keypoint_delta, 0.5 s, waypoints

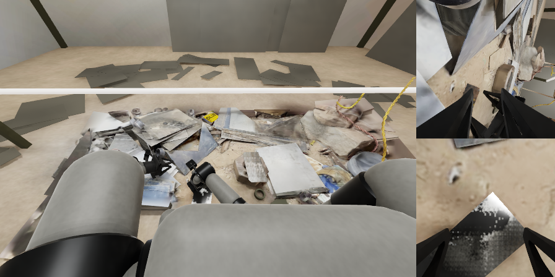R -38 696 345, -13 95 29, 76 -9 64, 89. L -194 613 404, 71 51 50, 40 -86 31, 35. Base. Camera 738, 0 72 69, 100 0 0

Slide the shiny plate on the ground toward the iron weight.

R500500500500500500500500500 L512501521501496501497504498 B479512500
